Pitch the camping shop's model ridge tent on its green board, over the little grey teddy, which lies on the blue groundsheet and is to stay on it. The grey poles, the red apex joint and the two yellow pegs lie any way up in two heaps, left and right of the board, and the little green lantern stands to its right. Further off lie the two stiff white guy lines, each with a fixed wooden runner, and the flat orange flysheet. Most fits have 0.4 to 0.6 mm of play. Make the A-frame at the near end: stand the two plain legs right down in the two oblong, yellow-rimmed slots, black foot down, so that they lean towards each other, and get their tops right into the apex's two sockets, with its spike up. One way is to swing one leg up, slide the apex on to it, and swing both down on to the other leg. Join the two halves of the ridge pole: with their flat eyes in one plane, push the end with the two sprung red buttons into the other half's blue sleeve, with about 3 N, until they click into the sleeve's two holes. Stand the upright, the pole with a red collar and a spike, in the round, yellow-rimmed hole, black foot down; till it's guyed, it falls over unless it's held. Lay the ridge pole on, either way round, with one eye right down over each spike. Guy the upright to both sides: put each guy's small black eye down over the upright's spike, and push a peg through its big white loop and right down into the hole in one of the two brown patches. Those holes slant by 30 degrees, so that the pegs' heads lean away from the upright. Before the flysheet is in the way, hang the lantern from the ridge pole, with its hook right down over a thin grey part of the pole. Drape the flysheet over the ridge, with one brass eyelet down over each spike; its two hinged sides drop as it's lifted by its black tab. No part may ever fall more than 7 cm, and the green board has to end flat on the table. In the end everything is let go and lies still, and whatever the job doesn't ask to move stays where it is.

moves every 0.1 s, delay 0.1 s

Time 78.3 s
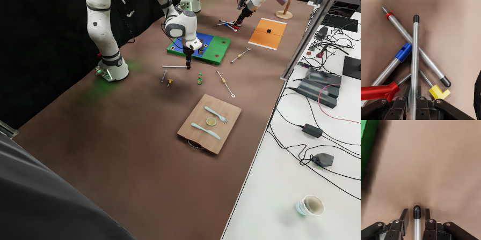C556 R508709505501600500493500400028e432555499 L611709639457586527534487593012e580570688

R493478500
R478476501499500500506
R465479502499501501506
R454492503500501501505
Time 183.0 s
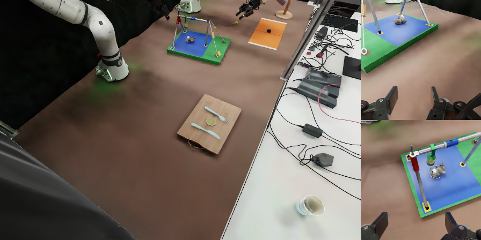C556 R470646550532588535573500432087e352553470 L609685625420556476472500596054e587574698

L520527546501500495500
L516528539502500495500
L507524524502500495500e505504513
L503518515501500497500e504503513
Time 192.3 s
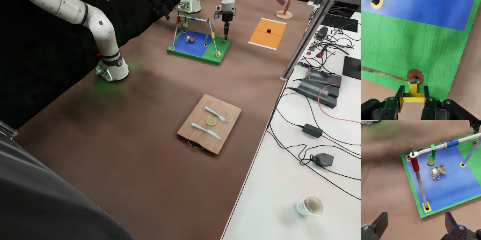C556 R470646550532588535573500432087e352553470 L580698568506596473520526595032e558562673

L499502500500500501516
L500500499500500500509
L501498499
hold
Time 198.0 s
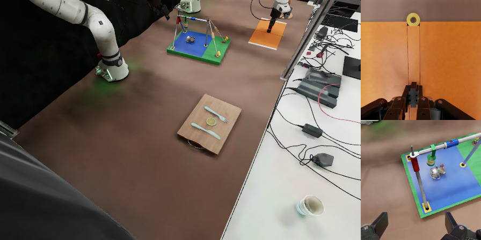C556 R470646550532588535573500432087e352553470 L676709610500600500453500412015e585592670

L500500500500500500485
hold
L500494500
L500488500
L500473500
L500463501
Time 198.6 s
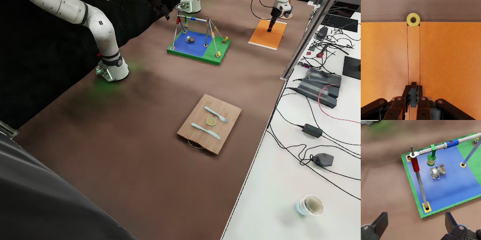C556 R470646550532588535573500432087e352553470 L676706609500600500453500412015e585590670

L499459502
L499462502
L499464502
L500461501
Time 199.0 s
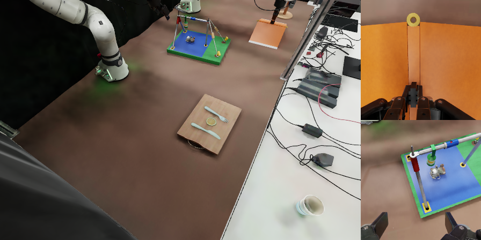C556 R470646550532588535573500432087e352553470 L676689609500600500453499412015e582583673

L500458502
L500458502
L499458501
L498457500
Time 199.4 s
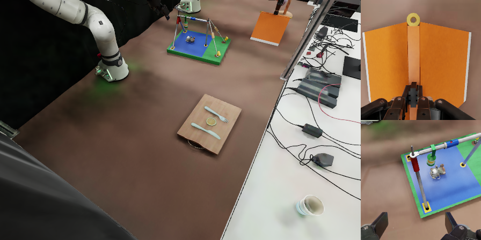C556 R470646550532588535573500432087e352553470 L676672609500600500453499412015e579577675

L492448498
L486442496
L476440492
L470443489
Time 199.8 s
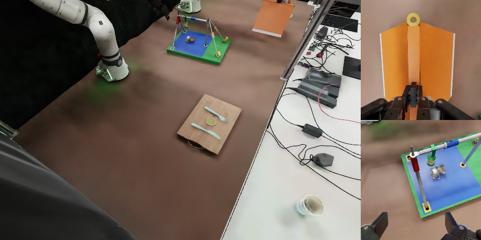C556 R470646550532588535573500432087e352553470 L671649608500600500453499412015e574571677

L463451487
L459454486
L455460485
L453463485
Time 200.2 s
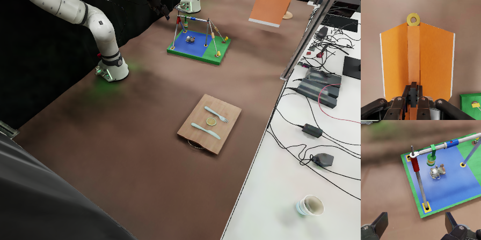C556 R470646550532588535573500432087e352553470 L656628602500600500452499412015e566563679

L453469484
L453471485
L450473483
L446474482500499500490
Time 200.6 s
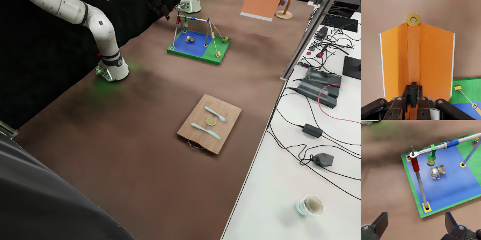C556 R470646550532588535573500432087e352553470 L635614594499600500452499412015e556556682

L442476481
L442479482500498499490
L445483482
L447486482
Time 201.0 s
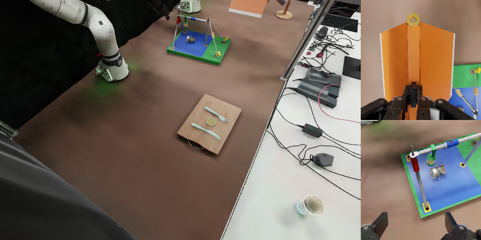C556 R470646550532588535573500432087e352553470 L614605587500600499454499411015e548552684

L445489482500499500490
L442490481500498500490
L439493480
L440496480
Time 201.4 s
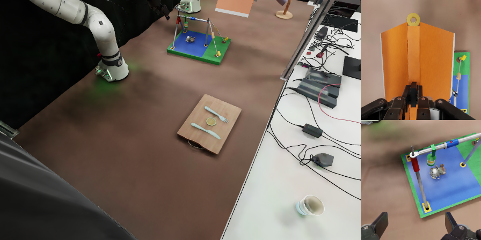C556 R470646550532588535573500432087e352553470 L586599577500600499455499411015e540550685

L441502480500498500490
L440505481
L442512482500498499490
L443518482
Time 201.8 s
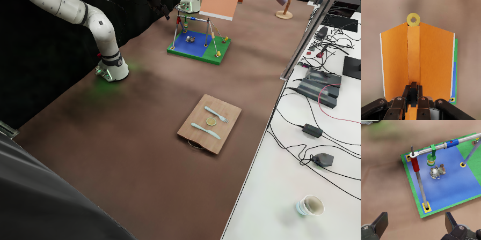C556 R470646550532588535573500432087e352553470 L560600569499600499457499410015e535549684

L451528485499498500490
L457533486
L467542493
L470546496499499500490
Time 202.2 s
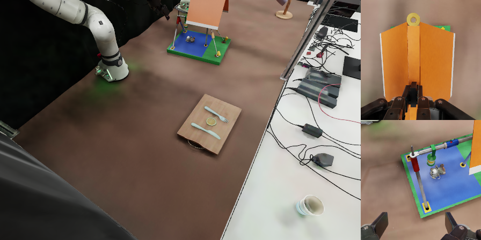C556 R470646550532588535573500432087e352553470 L539613563499600499458499409015e532549683

L475545502
L478540507
L478531511
L478528510
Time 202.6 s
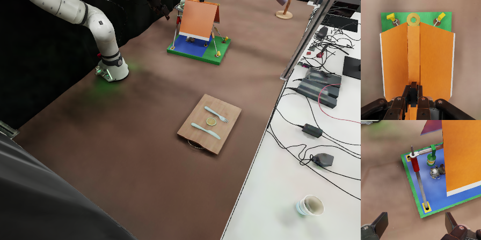C556 R470646550532588535573500432087e352553470 L528631564500600499459499409015e529549685

L478527510
L478528509
L484521507
L489513505
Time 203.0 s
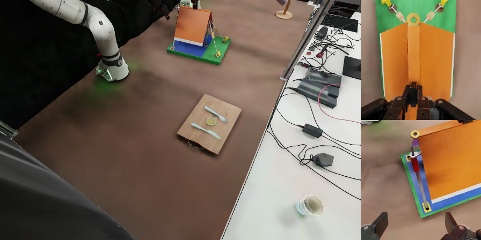C556 R470646550532588535573500432087e352553470 L519642568500600498459498409015e527548687

L498503502
hold
hold
hold
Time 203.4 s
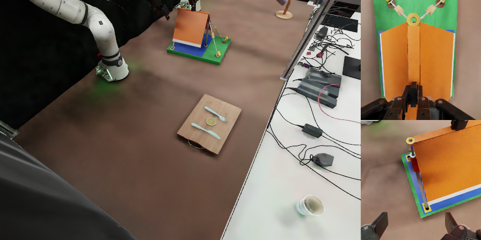C556 R470646550532588535573500432087e352553470 L517645569500600498459498409015e527548687

hold
L500501500501499500490
L499503500502498500490
L499506500
L500507498
L501508499
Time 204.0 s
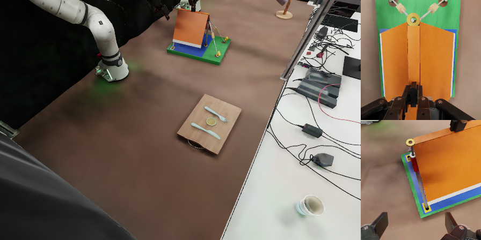C556 R470646550532588535573500432087e352553470 L517646570499600500460500408015e527548686

L500508499
L500508499
L500508499
L501508499
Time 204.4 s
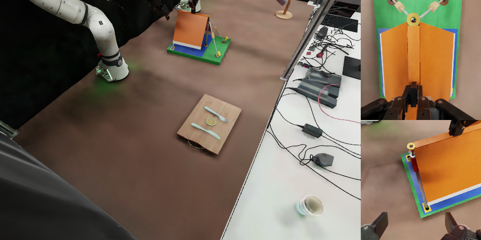C556 R470646550532588535573500432087e352553470 L517649570499600500460500408015e528548685

L500508499
L500508499
L500508499
L500508499
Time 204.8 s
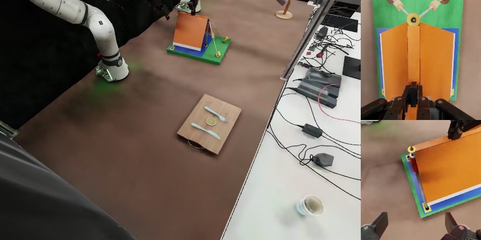C556 R470646550532588535573500432087e352553470 L517652570499600500460500408015e528549684

L500508499
L501505499
L501502499
hold
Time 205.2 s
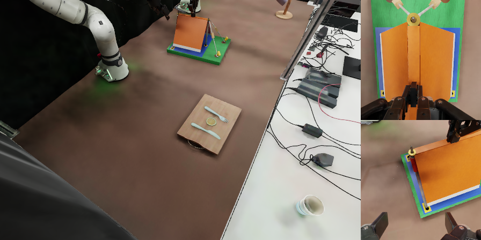C556 R470646550532588535573500432087e352553470 L517654570499600500460500408015e528549683

hold
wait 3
L500500499500500500524
L500500500500500500524
L500500500500500500524
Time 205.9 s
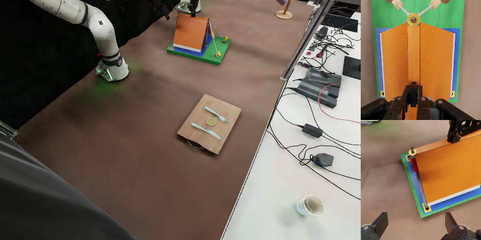C556 R470646550532588535573500432087e352553470 L517654569500600500460500408019e528549683

L500501501500500500515
L500501501500500500506
hold
hold
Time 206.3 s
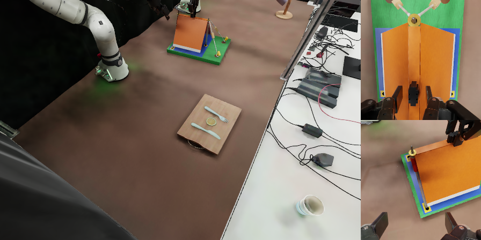C556 R470646550532588535573500432087e352553470 L517654569500600500460500408039e528549683

hold
L500493500500500500540
L500486500500500500540
L500468501500500500540
L499457501501500500536
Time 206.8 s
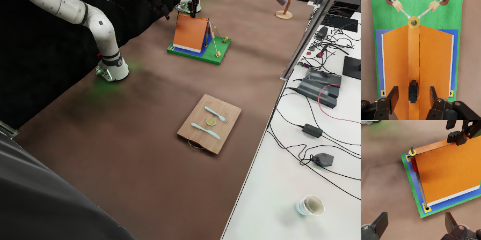C556 R470646550532588535573500432087e352553470 L517650569500600499461499408056e528549685

L499453502501501500527
L499458501501501501518
L499473501501500501509
L499481501
